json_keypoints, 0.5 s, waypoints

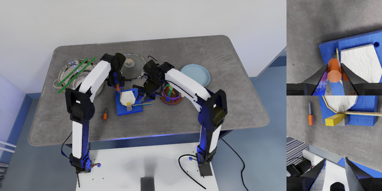R 273 3 164, -19 56 -81, -5 -83 -56, 25. L 406 127 101, 7 3 -100, -10 -99 -3, 18. Camera -118 -3 891, 50 -2 -87, -7 -100 -2
{"right": {"points": [295.6, -64.1, 261.3, 274.0, 21.3, 176.8, 271.9, -16.2, 151.5]}, "left": {"points": [397.9, 123.6, 220.7, 404.3, 107.8, 100.3, 408.2, 145.8, 101.6]}}

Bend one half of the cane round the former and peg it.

{"right": {"points": [295.6, -64.2, 261.3, 274.0, 21.4, 176.8, 271.9, -16.6, 151.3]}, "left": {"points": [398.0, 120.1, 219.2, 405.5, 110.9, 99.4, 407.6, 130.7, 99.7]}}
